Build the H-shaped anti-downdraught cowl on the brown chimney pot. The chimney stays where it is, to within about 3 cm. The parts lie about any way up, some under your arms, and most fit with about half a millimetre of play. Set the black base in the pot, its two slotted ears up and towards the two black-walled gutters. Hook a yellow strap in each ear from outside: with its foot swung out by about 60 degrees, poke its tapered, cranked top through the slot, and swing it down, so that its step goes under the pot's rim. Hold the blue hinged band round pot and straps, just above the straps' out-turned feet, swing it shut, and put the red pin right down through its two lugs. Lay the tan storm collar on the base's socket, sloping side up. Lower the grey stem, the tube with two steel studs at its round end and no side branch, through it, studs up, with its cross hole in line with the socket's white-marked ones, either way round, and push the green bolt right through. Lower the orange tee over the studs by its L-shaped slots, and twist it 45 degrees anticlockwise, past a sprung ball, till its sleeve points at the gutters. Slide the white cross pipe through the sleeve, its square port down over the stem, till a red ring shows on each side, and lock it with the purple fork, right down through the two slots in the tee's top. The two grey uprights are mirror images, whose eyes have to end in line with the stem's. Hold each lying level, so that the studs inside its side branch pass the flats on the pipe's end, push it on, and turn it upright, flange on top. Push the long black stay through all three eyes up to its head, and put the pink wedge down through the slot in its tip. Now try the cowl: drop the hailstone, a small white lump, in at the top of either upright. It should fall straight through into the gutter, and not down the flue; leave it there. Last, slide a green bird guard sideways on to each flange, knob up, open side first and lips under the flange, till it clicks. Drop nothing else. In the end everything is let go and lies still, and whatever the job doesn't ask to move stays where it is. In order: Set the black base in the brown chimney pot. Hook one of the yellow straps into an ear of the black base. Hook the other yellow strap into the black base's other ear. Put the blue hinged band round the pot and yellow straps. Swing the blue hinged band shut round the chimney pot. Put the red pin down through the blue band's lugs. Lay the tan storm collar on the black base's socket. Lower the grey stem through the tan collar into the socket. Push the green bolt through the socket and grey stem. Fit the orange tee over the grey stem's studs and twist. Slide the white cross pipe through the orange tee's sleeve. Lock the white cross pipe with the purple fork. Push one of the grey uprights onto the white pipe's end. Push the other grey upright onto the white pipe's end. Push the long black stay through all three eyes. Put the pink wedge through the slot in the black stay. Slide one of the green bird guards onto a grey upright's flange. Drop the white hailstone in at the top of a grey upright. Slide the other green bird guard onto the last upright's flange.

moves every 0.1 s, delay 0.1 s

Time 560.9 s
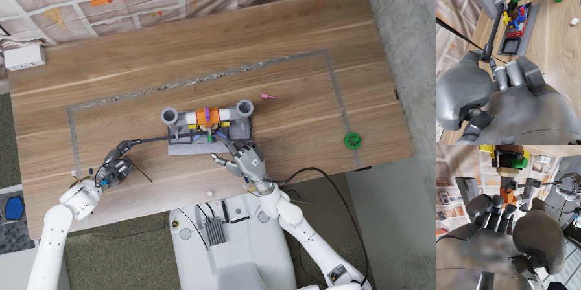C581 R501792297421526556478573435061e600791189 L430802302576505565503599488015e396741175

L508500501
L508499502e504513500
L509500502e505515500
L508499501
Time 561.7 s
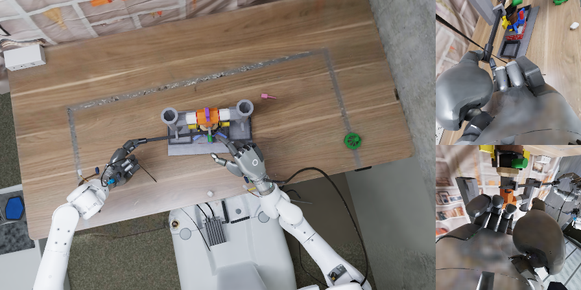C581 R501792297421526556478573435061e600791189 L435802303576506565503599488015e398746175

L509500501e504510501
L508500501
L507499502
L508499502
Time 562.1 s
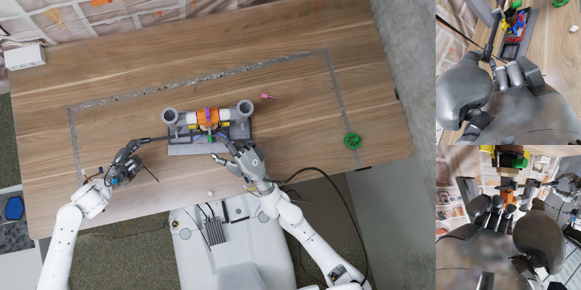C581 R501792297421526556478573435061e600791189 L438802303576506565503599488015e398748176

L508499501
L508499501
L509500501
L509500501
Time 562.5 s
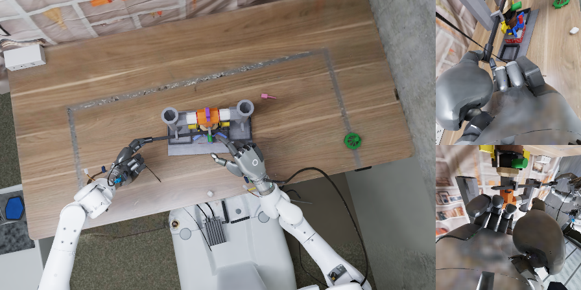C581 R501792297421526556478573435061e600791189 L440801303576506565503599488015e399749176

L508499501500500501490
L508499502
L509499502
L509499501
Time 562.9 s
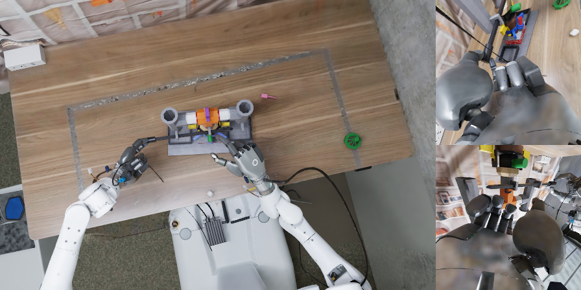C581 R501792297421526556478573435061e600791189 L443801304576507565502599488015e399750176

L508500501e499496503
L508500501e498495503
L507500501
L508500501
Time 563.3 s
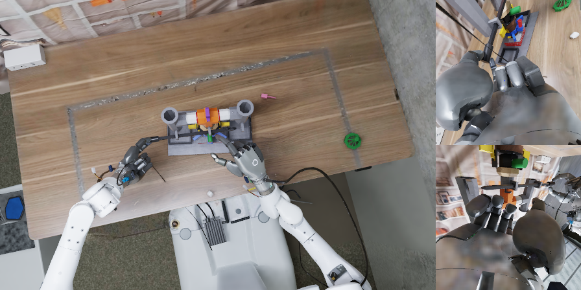C581 R501792297421526556478573435061e600791189 L445801304576506565502599488015e399749177

L508499501
L506499501
L503499501
hold
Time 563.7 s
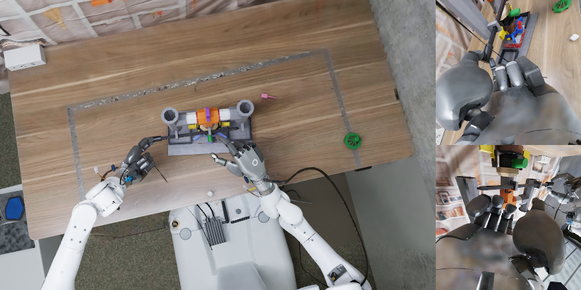C581 R501792297421526556478573435061e600791189 L447801304576506565502599488015e399750178

hold
hold
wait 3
L501498500500500501490
L501496500500500502490
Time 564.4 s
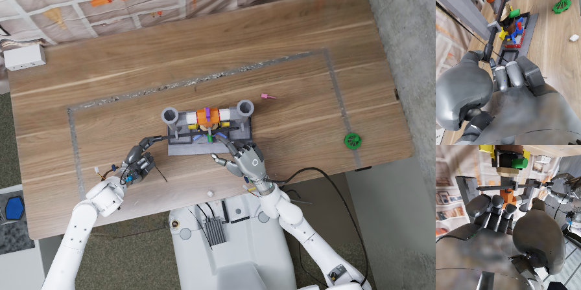C581 R501792297421526556478573435061e600791189 L448801304576507565502599488015e399750178

L502494500500500503490
L502493501500500503490
L501495501e497492503
L501497501e497492502
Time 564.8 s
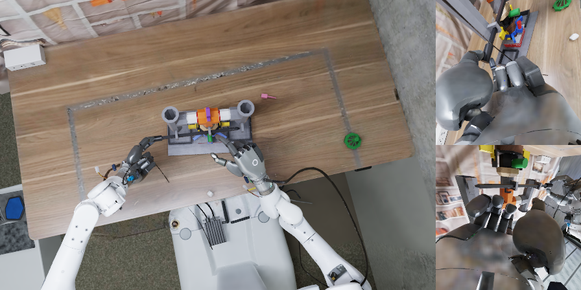C581 R501792297421526556478573435061e600791189 L448799304575509565498599488015e399749179

hold
hold
hold
hold
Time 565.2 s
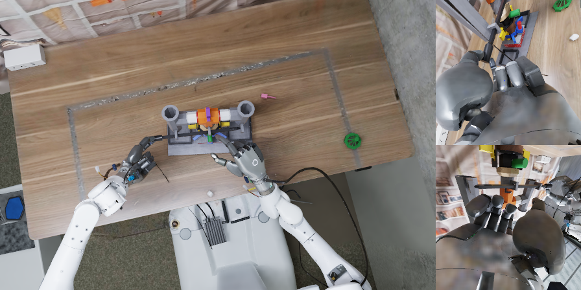C581 R501792297421526556478573435061e600791189 L448799304575510565498599488015e398748179

L501499501
L502499502500501500490
L504500502
L504500502
L505500502e499496504
L505500502e498494504
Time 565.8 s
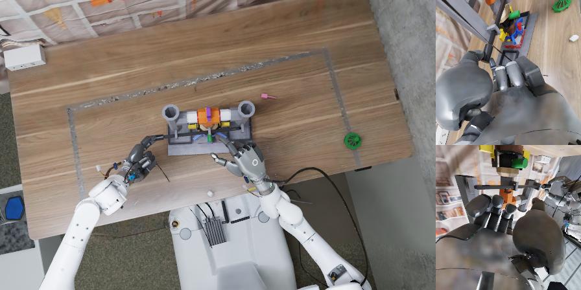C581 R501792297421526556478573435061e600791189 L450799305576510564498599488015e399748180

L505501501
L506502501
L506502501500501499490
L506502501
